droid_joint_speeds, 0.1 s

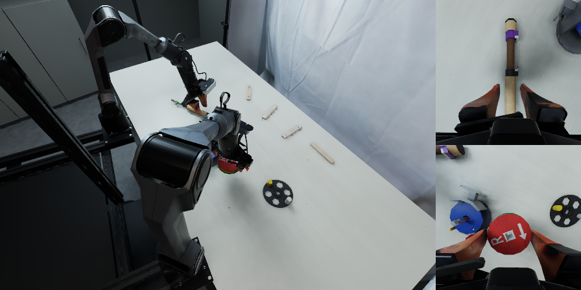R joints 37 96 -57 -1 48 16, 264 -114 92, 14 6 -99, 35 -94 0, 82. L joints 2 105 -54 -30 37 81, 333 202 46, 16 -29 -94, -89 -45 -1, 38. Camera 14 -423 688, 33 51 -79, 84 -54 1

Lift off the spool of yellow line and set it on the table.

[-0.39, -0.15, 0.41, 0.08, -0.24, -0.33, 0.59, 0.00, 0.00, 0.00, 0.00, 0.00, 0.00, 0.61]
